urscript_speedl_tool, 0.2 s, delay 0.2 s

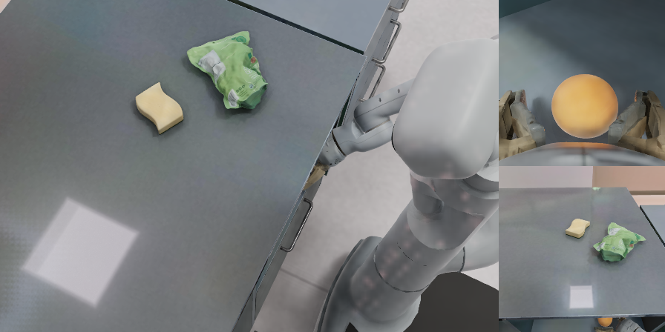R 113 1563 671, -83 48 -28, -32 1 95, 104. Camera 1602, 0 92 40, 100 0 0

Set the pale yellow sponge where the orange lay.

speedl(in_tool([0.006, -0.064, -0.174, 0.09, 0.02, -0.09]), a=5)
rq_move(91)
